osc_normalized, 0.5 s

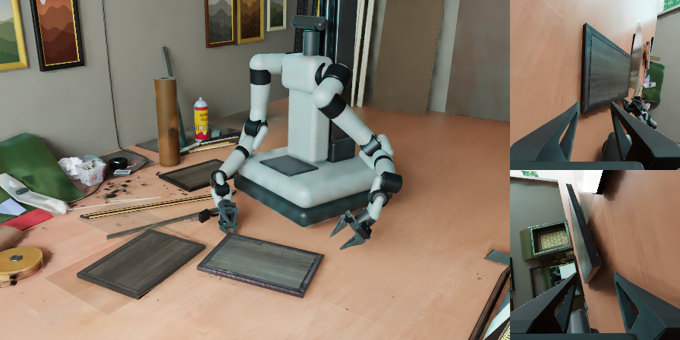R 392 69 36, 28 89 -37, -14 -34 -93, 58. L 227 453 111, 69 -34 -64, 42 -53 74, 50. Camera 1256 1504 883, -52 -78 -34, -83 56 0

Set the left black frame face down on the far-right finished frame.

[0.001, -0.006, -0.005, 0.000, 0.000, 0.000, -0.33, 0.000, 0.000, 0.000, 0.000, 0.000, 0.000, -0.11]
